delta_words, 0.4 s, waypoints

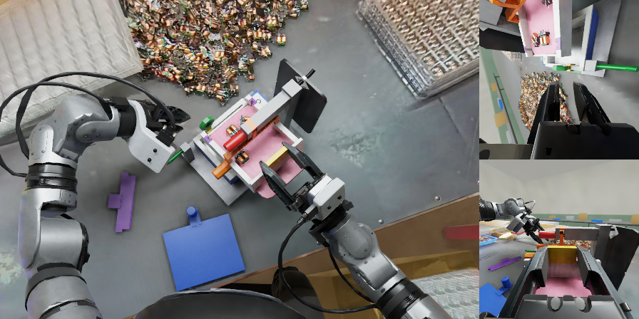R 56 568 172, -66 -17 73, 74 -2 67, 40. L -100 617 249, 66 70 26, -53 69 -50, 21. Camera 718, 0 96 28, 100 0 0

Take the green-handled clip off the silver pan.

R up 1 tipnear 1 close 40 L right 10 away 4 tipaway 1 open 1
